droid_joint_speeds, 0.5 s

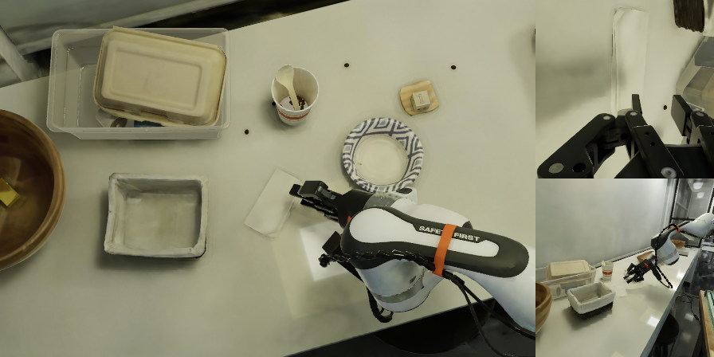R joints -89 65 64 -147 13 192 -14, 531 -36 64, 59 50 -63, 47 41 78, 35. Camera 257 140 1356, 24 -10 -96, -37 -93 0

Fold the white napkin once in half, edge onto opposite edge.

[-0.15, -0.39, 0.29, -0.07, 0.09, -0.19, 0.25, 0.30]
